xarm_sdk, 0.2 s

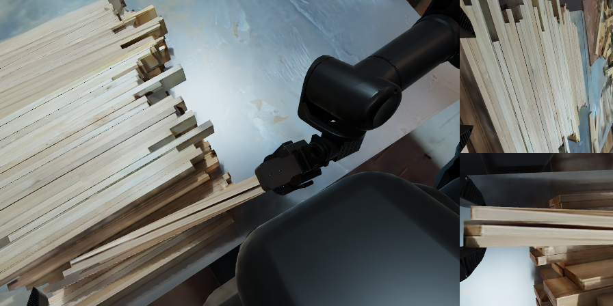R 182 -94 117, 5 34 -94, 99 -13 1, 46. L 263 425 271, 74 -35 -57, -41 -91 2, 94. Camera 161 44 787, 19 -12 -97, -54 -84 0
right.set_servo_cartesian([182.1, -93.6, 116.8, 179.3, -19.8, 82.8])
right.set_gripper_position(411)
left.set_servo_cartesian([262.8, 425.1, 271.2, 178.0, -55.2, -22.5])
left.set_gripper_position(850)

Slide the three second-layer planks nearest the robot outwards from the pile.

right.set_servo_cartesian([180.9, -93.7, 113.9, 179.8, -19.8, 82.7])
right.set_gripper_position(612)
